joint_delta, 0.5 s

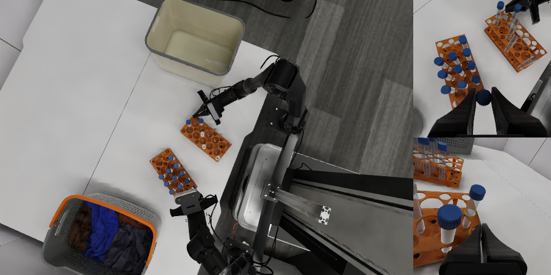R joints -3 115 -37 -58 -57 -4, 384 -178 71, 62 67 -40, 78 -55 28, 0. L joints -27 75 -50 -24 39 38, 271 114 196, 37 -45 -82, -77 -63 0, 20. Camera 270 8 1033, 3 -12 -99, -92 -39 1

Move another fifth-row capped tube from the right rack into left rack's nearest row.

R499506506500511500500 L500506542461441545488
